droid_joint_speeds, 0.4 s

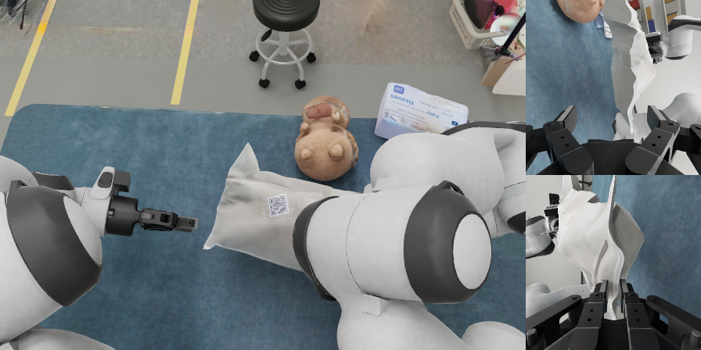R joints 67 47 -90 -151 73 59 -131, 305 -169 174, -12 92 -38, 9 -37 -93, 13. L joints 7 2 26 -154 -54 92 39, 306 207 182, 0 -96 -28, -24 -27 93, 80. Camera 16 50 1009, 44 2 -90, 5 -100 0

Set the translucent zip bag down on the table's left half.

[-0.03, -0.01, 0.05, 0.10, 0.00, -0.01, 0.04, 1.00, 0.00, 0.01, 0.00, 0.00, -0.01, 0.00, 0.00, 0.06]
